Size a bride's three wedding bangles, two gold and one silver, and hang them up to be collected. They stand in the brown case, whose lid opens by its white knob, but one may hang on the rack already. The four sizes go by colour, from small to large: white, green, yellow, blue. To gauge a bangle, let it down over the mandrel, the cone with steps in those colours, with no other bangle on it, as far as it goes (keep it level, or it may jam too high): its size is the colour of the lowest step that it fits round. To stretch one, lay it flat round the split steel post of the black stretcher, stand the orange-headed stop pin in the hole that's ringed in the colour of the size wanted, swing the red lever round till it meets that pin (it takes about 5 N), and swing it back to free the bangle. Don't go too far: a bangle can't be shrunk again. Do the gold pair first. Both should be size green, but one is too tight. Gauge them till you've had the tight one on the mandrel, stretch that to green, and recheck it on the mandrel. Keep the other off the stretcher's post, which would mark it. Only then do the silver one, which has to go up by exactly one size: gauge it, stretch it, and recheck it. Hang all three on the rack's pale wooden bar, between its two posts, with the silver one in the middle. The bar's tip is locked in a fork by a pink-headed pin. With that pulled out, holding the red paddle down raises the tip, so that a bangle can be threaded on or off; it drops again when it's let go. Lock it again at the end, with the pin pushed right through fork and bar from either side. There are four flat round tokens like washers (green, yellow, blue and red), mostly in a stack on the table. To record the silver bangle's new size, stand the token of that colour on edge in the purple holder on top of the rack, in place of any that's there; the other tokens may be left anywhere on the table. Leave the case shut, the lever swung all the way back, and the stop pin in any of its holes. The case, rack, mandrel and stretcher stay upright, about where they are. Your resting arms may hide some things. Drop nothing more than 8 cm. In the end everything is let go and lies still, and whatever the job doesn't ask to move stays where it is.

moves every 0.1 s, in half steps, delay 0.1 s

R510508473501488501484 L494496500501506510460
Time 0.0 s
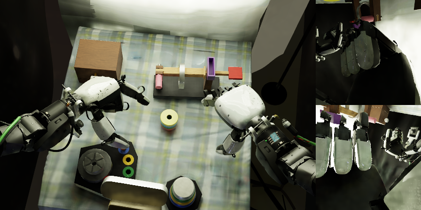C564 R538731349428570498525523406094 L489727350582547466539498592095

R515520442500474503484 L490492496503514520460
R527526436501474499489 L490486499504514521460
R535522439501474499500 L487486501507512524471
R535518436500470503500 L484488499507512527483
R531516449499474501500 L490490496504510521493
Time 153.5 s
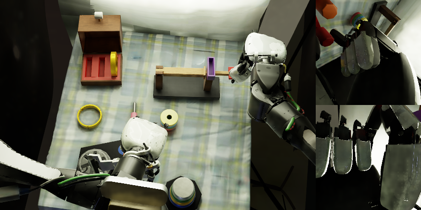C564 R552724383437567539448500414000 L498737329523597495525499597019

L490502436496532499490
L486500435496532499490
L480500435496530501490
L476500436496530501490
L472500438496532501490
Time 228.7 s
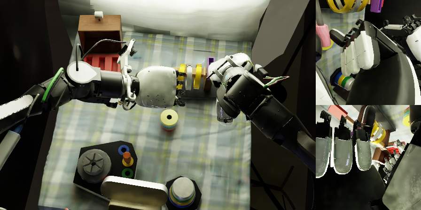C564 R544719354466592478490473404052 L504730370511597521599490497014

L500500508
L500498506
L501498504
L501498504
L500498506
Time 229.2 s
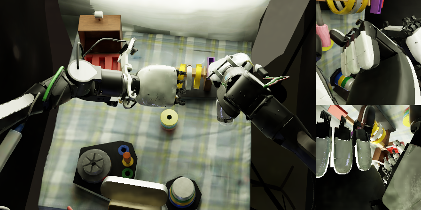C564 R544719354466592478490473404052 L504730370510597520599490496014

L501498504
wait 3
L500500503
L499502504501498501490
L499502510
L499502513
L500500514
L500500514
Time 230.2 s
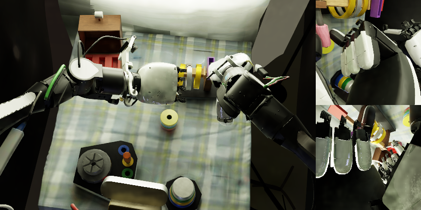C564 R544719354466592478490473404052 L504730373510597521600491497014

L500500514
L500500514
L500500514
L499500516
L500500514
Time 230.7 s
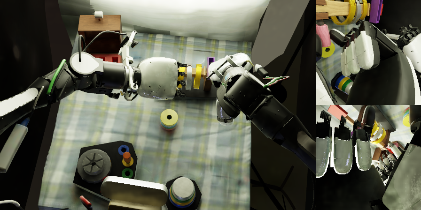C564 R544719354466592478490473404052 L504730376510597521600491497014

L501500516500500497490
L501500510
L499502504
hold
hold
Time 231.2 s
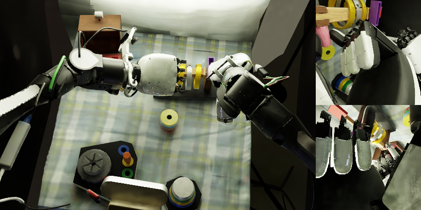C564 R544719354466592478490473404052 L505730378511597521599490497014

L500502503500498500534
L500502503500498500534
L499500501501500501526
L500504494499502501516
L500504494497500500510
L500502494497500500507
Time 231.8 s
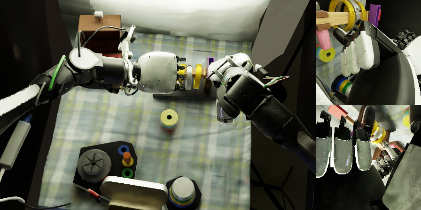C564 R544719354466592478490473404052 L504730379510597523599490498036

L501502496499502501506
L499500499500502500505
L500500500
hold
hold
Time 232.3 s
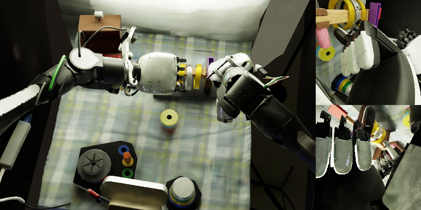C564 R544719354466592478490473404052 L505730379510597522599490497038

L497480483
L496460465
L477452483513502499500
L453458513525502497500
L432474537528496500500
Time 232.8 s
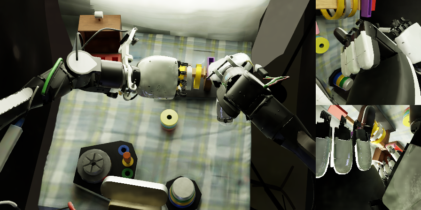C564 R544719354466592478490473404052 L504723374512596527599489494038

L424486548525492503500
L428492547523494503500
R483504503504494493500 L432492545521494501500
R466508506508488486500 L431494547521494504500
R451510504508484483500 L428494550521494504500
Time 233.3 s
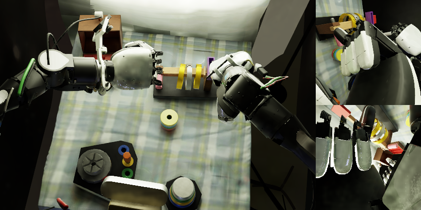C564 R544718355470593481489477403052 L490719385510587549599492494038

R438516500506480483500 L429494551524492504500
R439516501507480482500 L431494552523492506500
R443516500508482483500 L435496548521492507500
R443518500508482483500 L436494550523492506500
R443518500507480482500 L435494548523492506500
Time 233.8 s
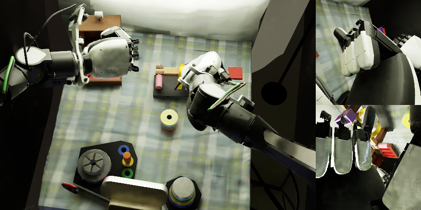C564 R533721357486598486499485401053 L476717397505574567600497497038

R445518499507482482500 L436496547521492507500
R435522500511480480500 L458500528511494506500
R429526500514478477500 L480502511
R445522496507484484500 L496500501
R450524496506484486500
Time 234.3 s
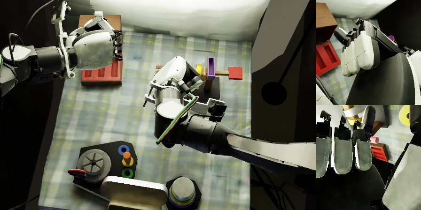C564 R521725358505600495511495401053 L466716405499566576600501501038

R458522503510486484500
R463524503510488484500
R469518497503490492500
R479518496501494496500
R489518500501496496500
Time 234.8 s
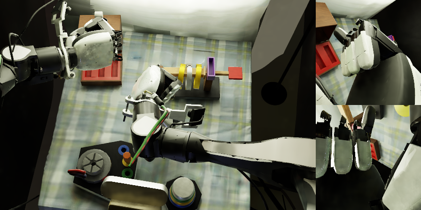C564 R513729359516599503520499402053 L466716405499566575600501501038

R492520500501498496500
R492518500501498496500
R490518499501496496500
R490518499
R490518499501498499500
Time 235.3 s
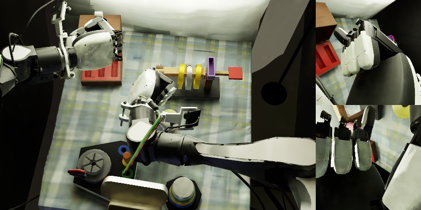C564 R512733360519598505522501402053 L466716405499566575600501501038

R493512499
R496508499
R499502499
R499502499
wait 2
R496512496499498499500
R494522494
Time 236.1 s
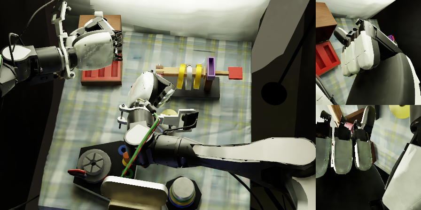C564 R511735360520598506523501403053 L466716405499566575600501501038

R497522494497498500500
R497518497
R500516500
R500516500
R500516500
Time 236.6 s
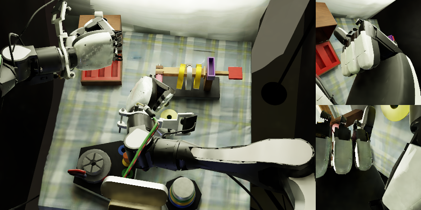C564 R511739359520598505524500403053 L466716405499566575600501501038

R499516501
R499514501
R500508500
hold
hold
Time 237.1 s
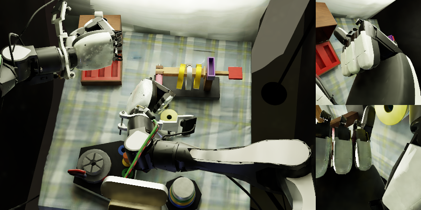C564 R511742359520598505524500403053 L466716405499566575600501501038

hold
R500500500500500500476
R500500500500500500476
R500500500500500500483
R500500500500500500491
